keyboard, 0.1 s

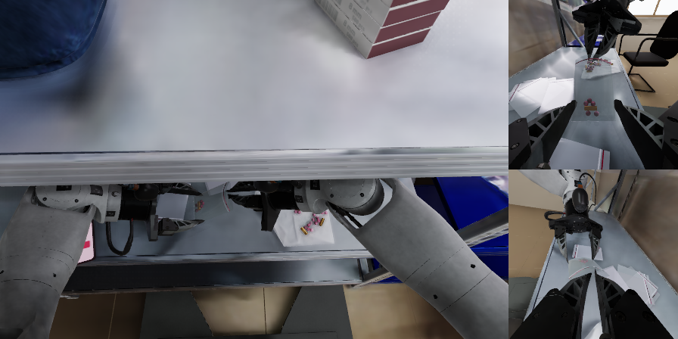R -33 578 248, -82 54 19, 11 -17 98, 12. L -106 626 236, 88 45 13, 15 -1 -99, 66. Camera 668, 2 88 47, 100 -3 0

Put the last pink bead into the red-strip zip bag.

L> x13
